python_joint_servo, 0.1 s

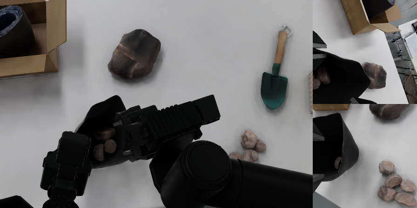R joints -54 -15 72 -103 -158 -56 -65, 434 88 176, 15 39 -91, -92 -28 -27, 53. L joints 2 30 -15 -134 44 67 38, 434 196 153, 76 0 -65, -19 -95 -23, 9. Camera 217 37 1031, 31 -1 -95, -4 -100 0
right.servo_j([-0.941, -0.269, 1.265, -1.796, -2.761, -0.973, -1.143])
right.gripper.move(0.053)
left.servo_j([0.035, 0.532, -0.262, -2.339, 0.760, 1.169, 0.672])
left.gripper.move(0.009)

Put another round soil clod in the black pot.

right.servo_j([-0.941, -0.285, 1.249, -1.803, -2.768, -1.031, -1.160])
right.gripper.move(0.056)
left.gripper.move(0.000)
